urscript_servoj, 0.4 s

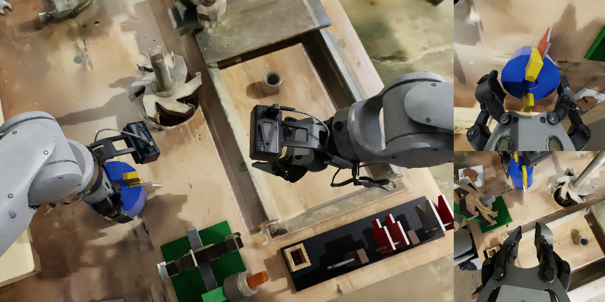R joints 27 -33 -32 -116 -3 -13 24, 404 -66 160, 25 70 -67, 94 -34 0, 26. L joints -3 -49 12 -86 13 -31 -62, 451 185 46, 3 -14 -99, -98 -22 1, 110. Camera 223 42 798, 30 -9 -95, -29 -96 0
servoj([0.4654, -0.5830, -0.5604, -2.0211, -0.0547, -0.2189, 0.4192]) # right
rq_move(199) # right
servoj([-0.0507, -0.8479, 0.2021, -1.5063, 0.2295, -0.5416, -1.0763]) # left
rq_move(22) # left

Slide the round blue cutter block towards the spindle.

servoj([-0.0556, -0.9131, 0.1937, -1.3946, 0.2543, -0.6570, -1.0448]) # left
rq_move(51) # left
